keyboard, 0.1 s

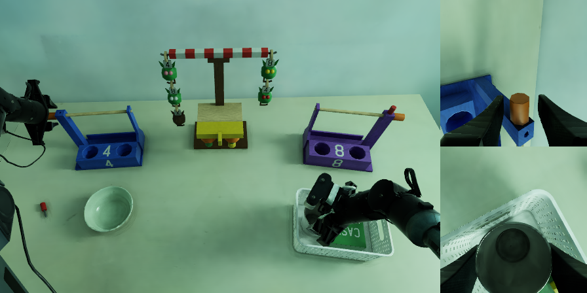R 229 679 256, -29 93 23, 57 -3 82, 74. L -476 603 519, -4 82 58, -6 -58 81, 42. Camera 766, -1 83 56, 100 2 0

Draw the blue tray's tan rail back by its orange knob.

R> f3 x22 L> x1
